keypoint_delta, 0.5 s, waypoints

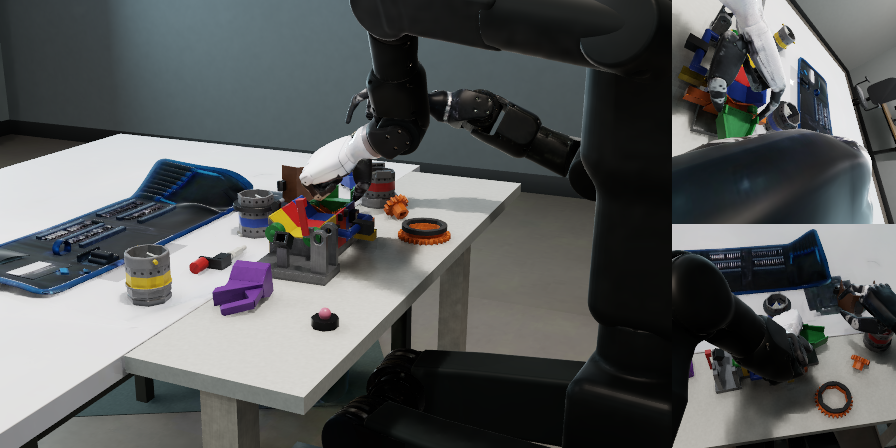R 31 298 1472, -73 46 -51, -64 -72 27, 23, tips -33 89 167, -36 135 178, -33 94 115, -52 95 113, -70 99 108. L 1 397 1406, 8 83 56, -96 -9 28, 57, tips 3 81 166, 5 156 179, 14 99 111, 32 102 111, 50 107 111. Camera 466, 0 30 95, 100 0 0

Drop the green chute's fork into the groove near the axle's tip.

R500500500503503499497497501t500500500i500500500 L498506500546504488461495512t500500500
